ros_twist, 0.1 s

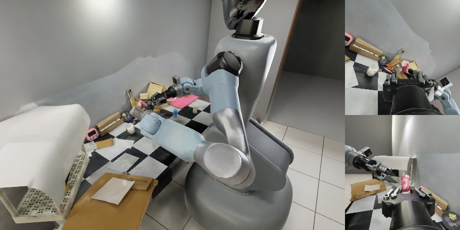R 420 171 191, 27 95 -15, 96 -26 5, 26. L 387 215 209, 74 -62 -26, -25 -62 74, 55. Camera -272 865 731, 50 -68 -53, -81 -59 0

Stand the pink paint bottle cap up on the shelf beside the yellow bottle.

right_twist: {linear: {x: 0.000, y: 0.000, z: 0.000}, angular: {x: 0.00, y: 0.00, z: 0.00}}
right_gripper: {position: 0.014}
left_twist: {linear: {x: 0.091, y: -0.068, z: -0.024}, angular: {x: -0.05, y: -0.01, z: 0.02}}
left_gripper: {position: 0.056}
